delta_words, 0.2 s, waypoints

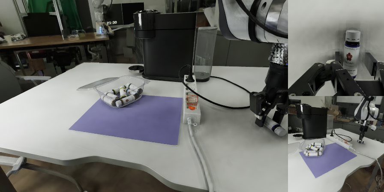R 334 290 372, -2 100 -1, -99 -2 -10, 47. Camera 306, -2 46 89, 100 5 0

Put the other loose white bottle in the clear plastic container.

R right 2 down 1 away 1 tipaway 1 tipright 1 close 40
